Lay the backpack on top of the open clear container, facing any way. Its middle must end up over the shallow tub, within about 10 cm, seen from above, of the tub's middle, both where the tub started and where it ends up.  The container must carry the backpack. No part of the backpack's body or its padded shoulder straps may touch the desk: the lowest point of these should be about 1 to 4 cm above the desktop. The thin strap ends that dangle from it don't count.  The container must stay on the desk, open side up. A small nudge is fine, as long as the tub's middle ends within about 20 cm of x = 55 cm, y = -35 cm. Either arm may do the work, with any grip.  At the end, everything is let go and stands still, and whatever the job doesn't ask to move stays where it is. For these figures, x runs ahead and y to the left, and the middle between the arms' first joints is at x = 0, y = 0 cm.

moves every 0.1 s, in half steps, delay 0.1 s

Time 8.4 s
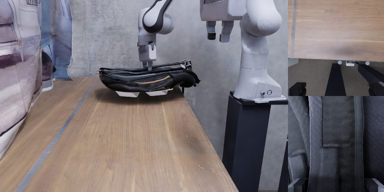C516 R504556560501599484476516596069e584427538 L543509404501600500495500600078e658423408

R500516498
R498518496
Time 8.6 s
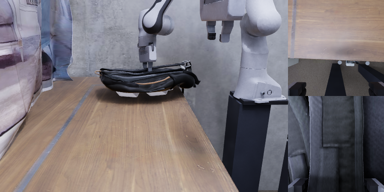C516 R504558561501599483476516596069e583427538 L543509404501600500495500600078e658423408

R500516500
R500516502
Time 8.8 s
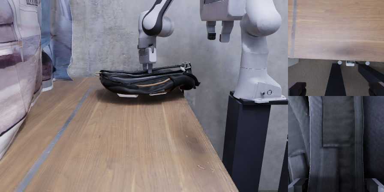C516 R504560561501599483476516596069e582428538 L543509404501600500495500600078e658423408

R500516500
R498512498
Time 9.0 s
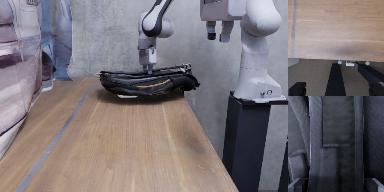C516 R504561561501599483476516596069e581428538 L543509404501600500495500600078e658423408

R498504498
hold
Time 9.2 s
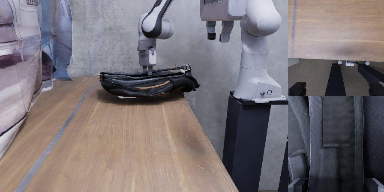C516 R504562561501599483476516596069e580429538 L543509404501600500495500600078e658423408

hold
hold
R500502500498498500514
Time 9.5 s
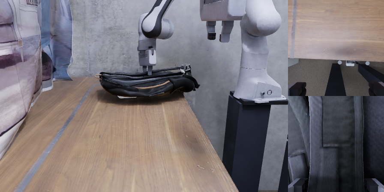C516 R504562561501599483476516596069e580429538 L543509404501600500495500600078e658423408

R500502500498498500510
R500500500500500498510
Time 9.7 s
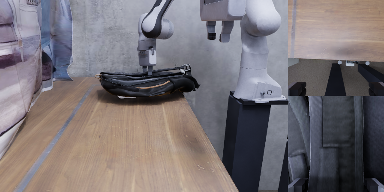C516 R504562561501599483475517595071e580429538 L543509404501600500495500600078e658423408

R502502500500500498505
R504504500
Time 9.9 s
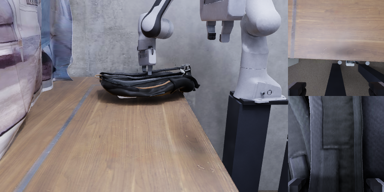C516 R504561561501598482475517595078e580429538 L543509404501600500495500600078e658423408

R504504502
R502504502
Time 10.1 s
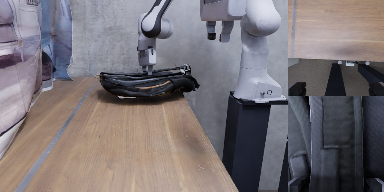C516 R504562561501598482475517595078e580429538 L543509404501600500495500600078e658423408

R502474506
R502446510
R504406516
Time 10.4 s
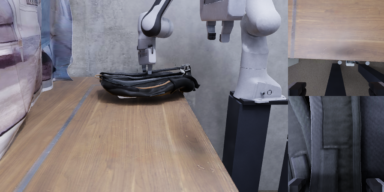C516 R503558561501598482475517595078e582428538 L543509404501600500495500600078e658423408

R506394518
R506438512
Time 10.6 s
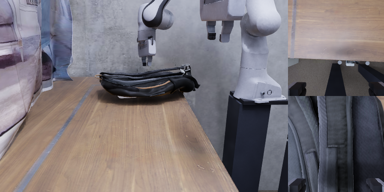C516 R503547563500598482475517595078e589424538 L543509404501600500495500600078e658423408

R504488502
R502520498
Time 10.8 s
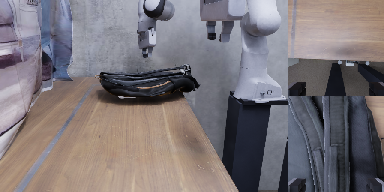C516 R504541564501598482475518595078e594422538 L543509404501600500495500600078e658423408

R498510500
hold
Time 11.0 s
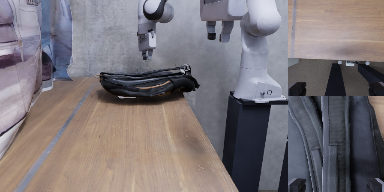C516 R503542564501598483475517595078e593423538 L543509404501600500495500600078e658423408

hold
R504504500
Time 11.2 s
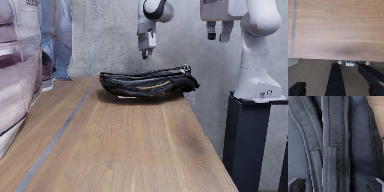C516 R503542564501598483475517595078e593423538 L543509404501600500495500600078e658423408

R502504500
R502504500
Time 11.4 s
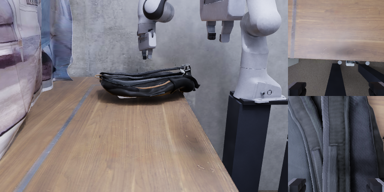C516 R504542564501598482475517595078e593423538 L543509404501600500495500600078e658423408

hold
hold
